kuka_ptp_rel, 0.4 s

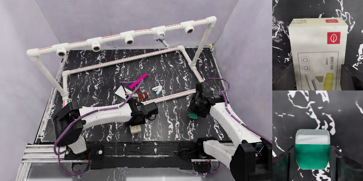R joints 6 63 37 -43 10 28, 204 -298 58, 37 -15 -92, -39 -92 -1, 42. L joints -68 98 68 -58 -25 -79, 153 41 59, 41 12 -90, 21 -98 -3, 53. Camera -121 22 852, 51 1 -86, 0 -100 -1

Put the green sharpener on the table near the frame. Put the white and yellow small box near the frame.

R: PTP_REL {A1 0.27, A2 3.42, A3 -3.91, A4 5.83, A5 0.65, A6 0.51}
R: GRIP(39.4)
L: PTP_REL {A1 0.22, A2 2.00, A3 -2.73, A4 4.70, A5 0.26, A6 -0.19}
L: GRIP(49.5)
